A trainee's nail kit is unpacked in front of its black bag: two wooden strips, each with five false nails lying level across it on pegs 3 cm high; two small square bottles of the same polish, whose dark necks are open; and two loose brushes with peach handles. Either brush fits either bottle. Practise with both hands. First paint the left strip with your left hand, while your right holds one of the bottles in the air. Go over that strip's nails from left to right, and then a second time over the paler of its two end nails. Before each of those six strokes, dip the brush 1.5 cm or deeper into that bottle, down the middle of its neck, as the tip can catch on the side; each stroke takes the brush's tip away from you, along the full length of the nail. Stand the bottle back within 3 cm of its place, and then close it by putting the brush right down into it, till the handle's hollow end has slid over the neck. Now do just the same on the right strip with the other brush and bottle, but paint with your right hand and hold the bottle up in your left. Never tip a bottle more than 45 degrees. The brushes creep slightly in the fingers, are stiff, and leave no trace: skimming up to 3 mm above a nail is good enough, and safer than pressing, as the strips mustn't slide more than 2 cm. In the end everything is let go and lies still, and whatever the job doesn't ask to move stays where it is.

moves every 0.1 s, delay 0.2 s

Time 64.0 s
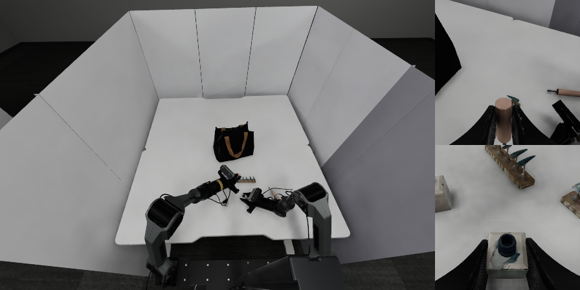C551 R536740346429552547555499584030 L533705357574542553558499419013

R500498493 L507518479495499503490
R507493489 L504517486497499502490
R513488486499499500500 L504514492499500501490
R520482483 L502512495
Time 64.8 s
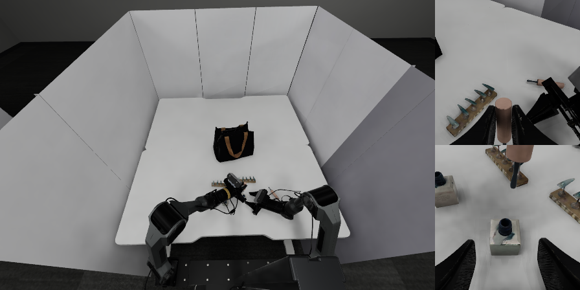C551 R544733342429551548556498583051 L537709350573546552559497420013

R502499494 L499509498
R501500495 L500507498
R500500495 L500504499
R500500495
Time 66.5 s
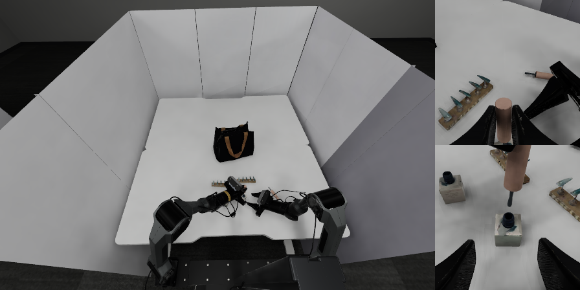C551 R545732340428551547554499584051 L538715348573547551559496419013

hold
hold
hold
hold
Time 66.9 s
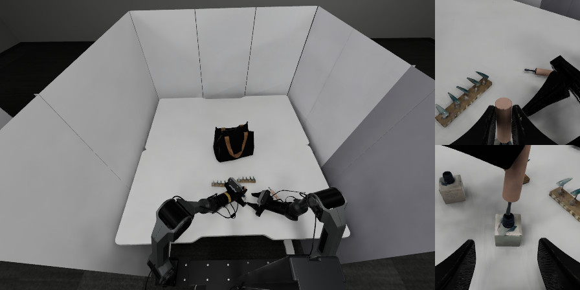C551 R545732340428551547554499584051 L538717347573546551559496419013

L500501500
L500504500
L500507500
L499508499
L499508499
L499508499
L499508500
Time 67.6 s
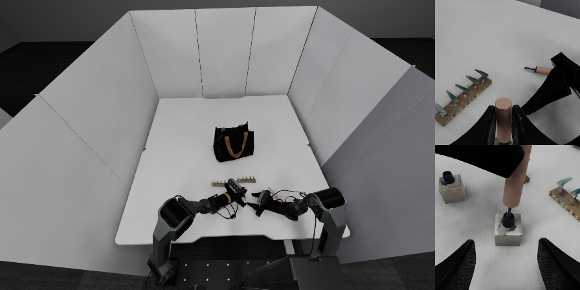C551 R545732340428551547554499584051 L538719347573546551559496419013

L500507500
L499507500
L499507500
L499505499
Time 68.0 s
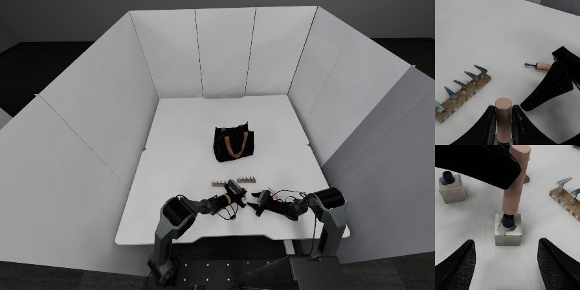C551 R545732340428551547554499584051 L538721347573546551559496419013

L499503500
hold
hold
hold
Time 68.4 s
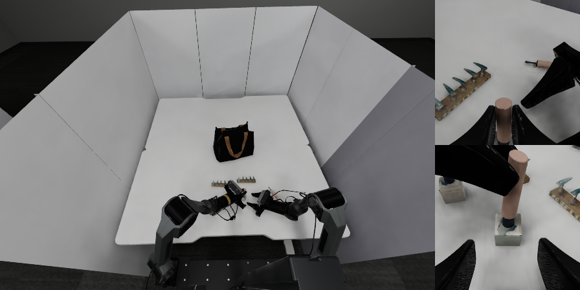C551 R545732340428551547554499584051 L538722347573546551559496419013

L499501500
L499502500
L499504500
L499505500
L499507500
L499508500
L499507500
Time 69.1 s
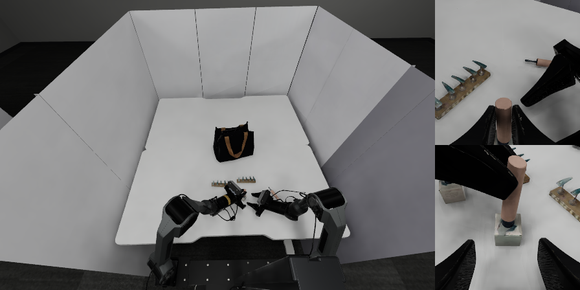C551 R545732340428551547554499584051 L538724347573546551559496419013

L499506500
L499503500
hold
hold
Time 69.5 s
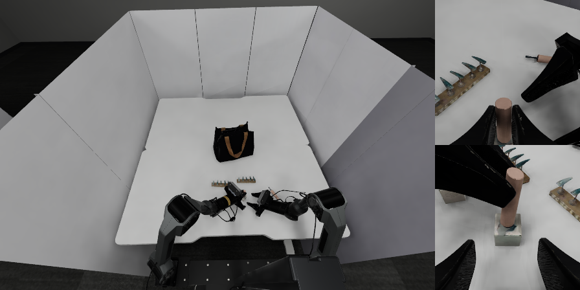C551 R545732340428551547554499584051 L538726347573546551559496419013

hold
R503501504499503500485 L499501501501499500524
R506502508498505499485 L499501501501499500524
R515502518493515501491 L500501501500500500517
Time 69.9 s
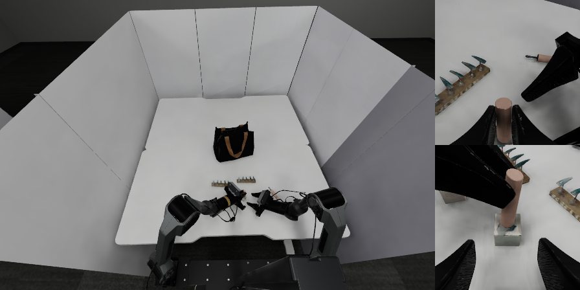C551 R545732340428552547555499584044 L538726347573546551559497419018

R523501527489523503500
R532499534484533507500 L497495499501500500500
R539498536482539509500 L492490498502500499500
R542498532481543512500 L484488492
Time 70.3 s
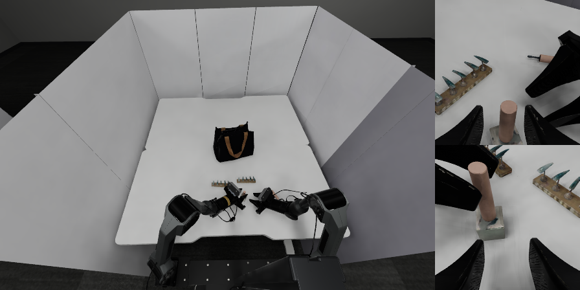C551 R551733345438556554570509571036 L538726347572546552559497420035

R543497528481544514500 L478485488
R542496523482543516500 L481486487502498498500
R542495520483543518500 L486487487501496497500
R539495515484543520500 L491488491501491497517
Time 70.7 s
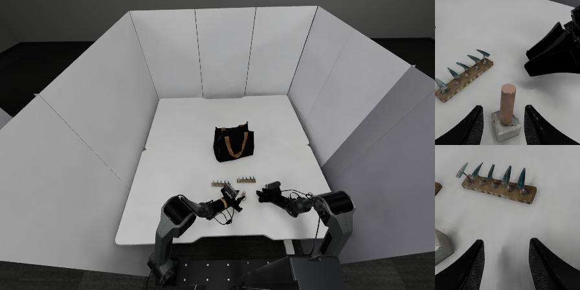C551 R564733354459563565591531527036 L532725343572546552560496420035

R537494511485543521500 L493488494500486496517
R534494507486542522500 L489490495499482497508
R532494505487542523500 L485492494499480497500
R529495502487541524500 L479496493499479499500
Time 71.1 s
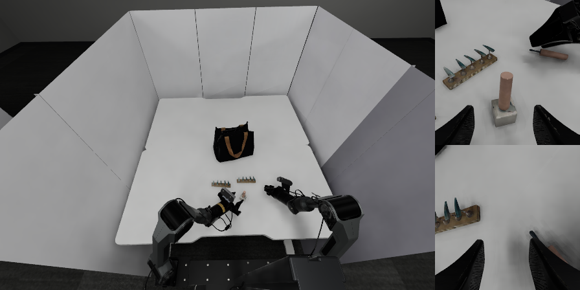C551 R576732357477569569583551477036 L529723339566545560569494428051

R526496499488541525500 L475498492499478500500
R522496496488540526500 L469500490498478502500
R519496495489540526500 L465502488498477504500
R514497494489540527500 L465505487497480505500
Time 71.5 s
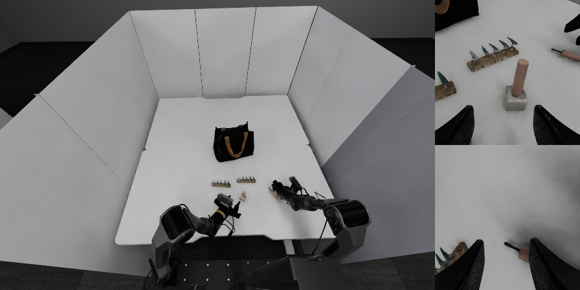C551 R585731356489575566548562438036 L522724335550547573584494446051

R511497493489539527500 L466507487497482506500
R507497492489539528500 L478507497499487503500
R504497491489538529500 L491507506500491501500
R499497491489538530500 L497509508501495501500
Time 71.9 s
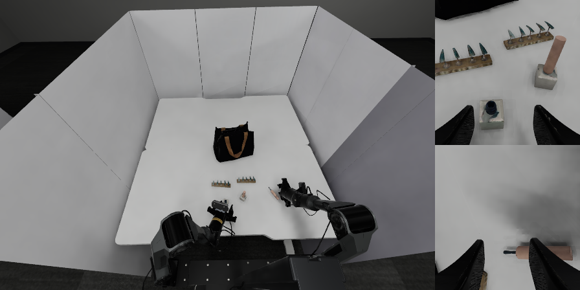C551 R590730353495581559498559419036 L511727331530553579594498465051

R496497491489538530500 L499511506500498502500
R492497492489537530500 L499506505
R489497493488537531500 L501502504
R487497494488535529500 L502499504
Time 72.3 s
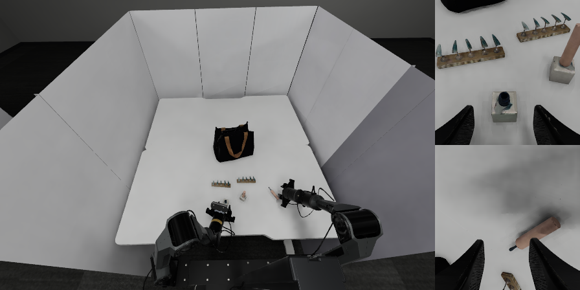C551 R589730349492586551448540425036 L509731332526554580595502467051

R486497495488532528500 L503498504
R490506497489524520500 L503498503
R493514500490517513500 L503498503
R496516500492509507500 L503498502
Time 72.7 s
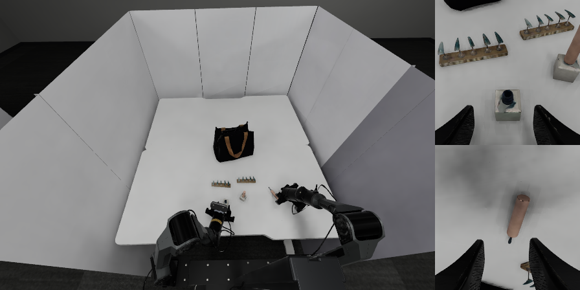C551 R586730346484588544417511446036 L509731333526554580595502468051

R498514499494505504500 L502498501
R498508500496503502500
R498504501
R498503501
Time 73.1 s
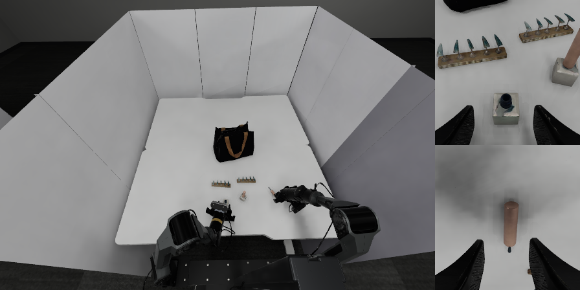C551 R586734346483590540412505452036 L510730333526553581595501469051

R497503500
R497503500
R497503500
R498502500
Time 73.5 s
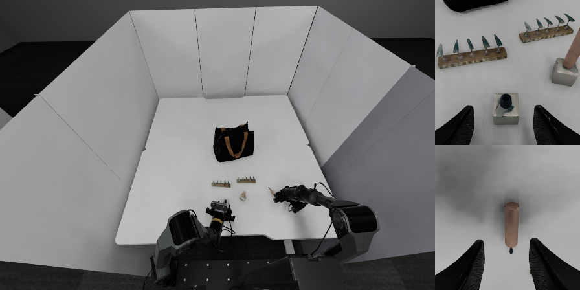C551 R586734347483590540411504454036 L510730333526553581595501469051

R498501500
hold
hold
hold
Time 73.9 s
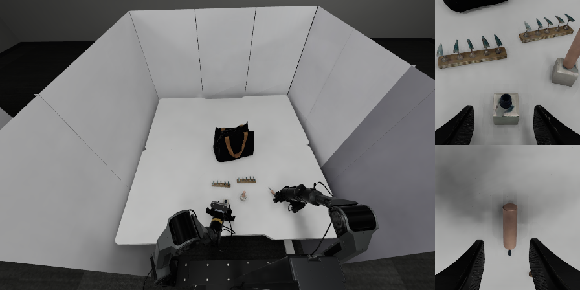C551 R586734347483590539411503454036 L510730333526553581595501469051

R499503499 L502502502
R498504499499498500500 L503505504
R499510499497498500500 L504513510
R499515500496499500500 L506520515
R499517500495500500500 L506524517
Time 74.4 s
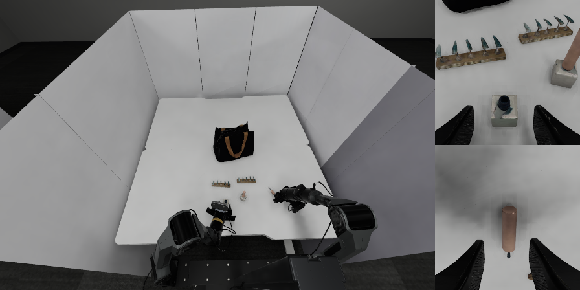C551 R586736346483591537412503452036 L511732334526553581595501469051

R499517500495500500500 L506524516
R500512500497501500500 L503518511
R500507500 L502512506
R500502500 L501506503
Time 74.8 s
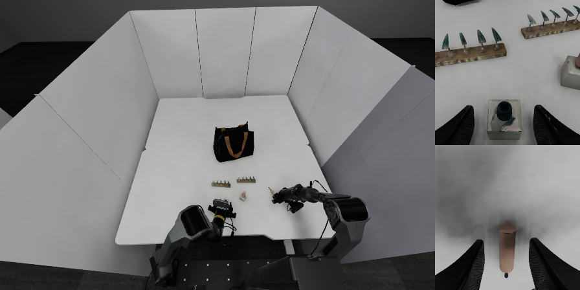C551 R585741346483593532413500451036 L512739340526553581595501469051

L500504501
L500503501
L499502500
L499502500
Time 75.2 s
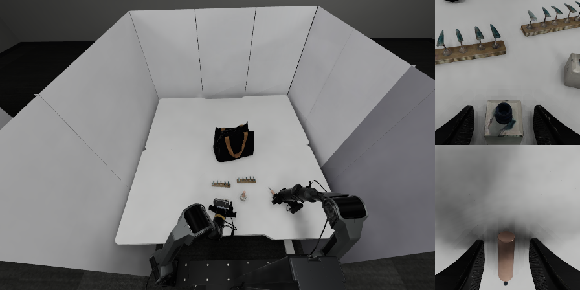C551 R585742346483593531413500452036 L513740340526553581595501469051

L499502500
L499502500
hold
hold
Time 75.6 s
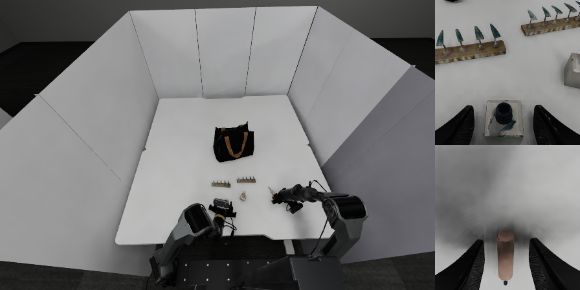C551 R585742346482593531412500452036 L513740340526553581595501469051

hold
hold
R500500500500500500464 L500500500500500499460
R500500500500500500464 L500500500500500499460
R500500500500500500479 L500500500500500500463
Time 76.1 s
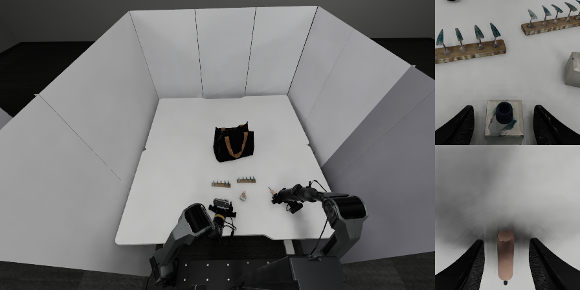C551 R585742346482593531412500452021 L513740340526553581595501469037

R500500500500500500488 L499501500500500500474
R500500500500500500488 L499501500500500500474
R500500500500500500488 L499501500500500500474
R500495499501500500490 L499497498499500501490
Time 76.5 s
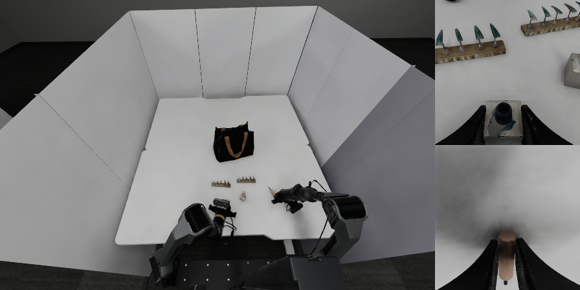C551 R585742346482593531412500452013 L513740341527553581595500469027

R500490497502501500490 L499493496
R500481499506498499490 L498483495498500501490
R500474502510496497490 L497473494498500502490
R502477513513488492490 L504467499499502499490
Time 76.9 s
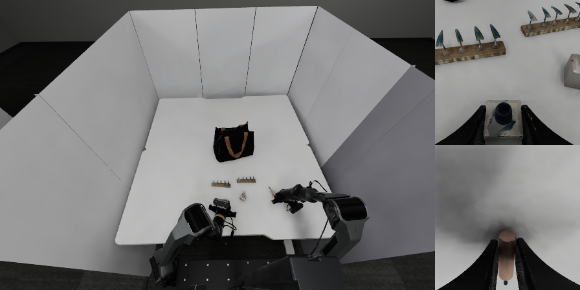C551 R585740346482593533412500453013 L513739340526553581595500469027

R504482523514482487490 L511467504501503496490
R504484532516474480490 L521476511502506493490
R503481539519468476490 L530482517503509491490
R500479543520465474490 L539479522505513488490
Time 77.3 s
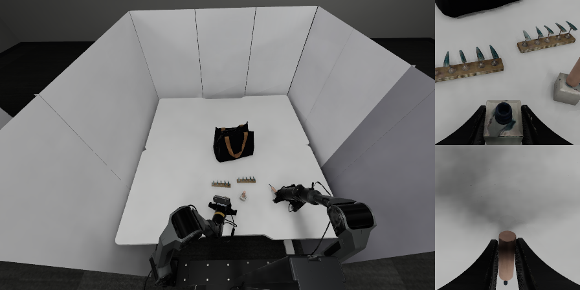C551 R586734350486589543422516440013 L514730341529552580594498467027

R497479543521464473490 L543476525506515487490
R491477543521463473490 L544474526506518486490
R487474543522463472490 L544472526506519487490
R481471542523463472490 L540471524506521488490
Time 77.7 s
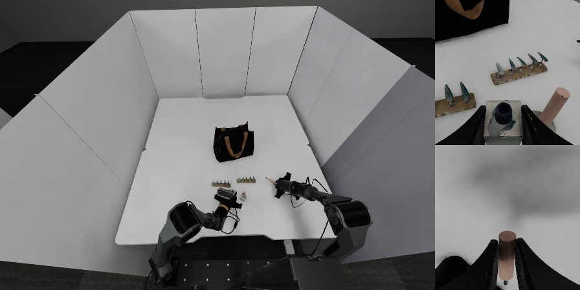C551 R585728363490582557458549423013 L526723350547541578588488453027

R478470540524463473490 L537471522507522490490
R472468538524464473490 L530475520507523493490
R468467535525464474490 L524478519506523495490
R463466531525464474490 L515484518506522499490
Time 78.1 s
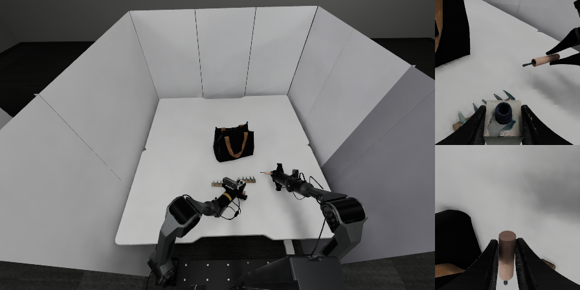C551 R579720376486570570507572431013 L538714359569528567572482433027

R460465528526464474490 L509489517505521501490
R456466523526463474490 L501497516504520505490
R454466519527464474490 L494503516504519508490
R451467514528464475490 L485512517503517512490
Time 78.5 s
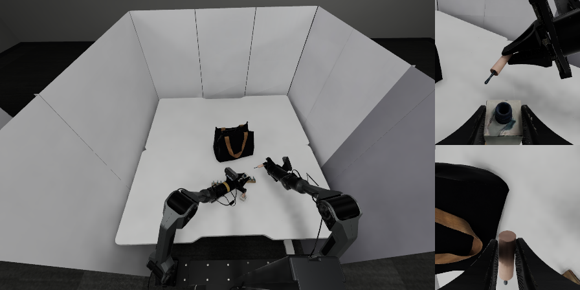C551 R567710385474556579549578462013 L542711365583524550554486417027

R448468509528464476490 L478517518503516514490
R446470503528463476490 L471524520501514516490
R445471498529463477490 L466527520501512517490
R445474492529463477490 L465528518500509517490
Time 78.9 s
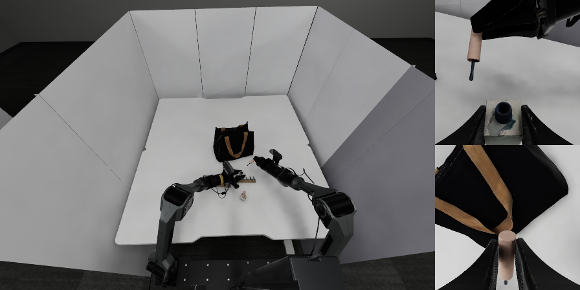C551 R552702388455543578575565507013 L535716371588534533538494408027

R446477488529464478490 L465527517500507516490
R447481482529464478490 L473520513500504512490
R449484478529463479490 L480513511500502509490
R455488476527466482490 L490505508501500505490
